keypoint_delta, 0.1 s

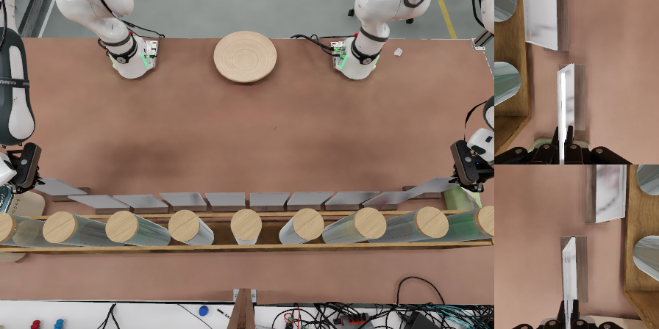R -675 834 255, 0 100 -2, 4 -2 -100, 7. L 670 832 260, 0 100 -2, -1 2 100, 7. Camera 1046, 0 94 35, 100 0 0

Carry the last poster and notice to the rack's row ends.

R503503462501499499499501513 L499506471499500498500501511
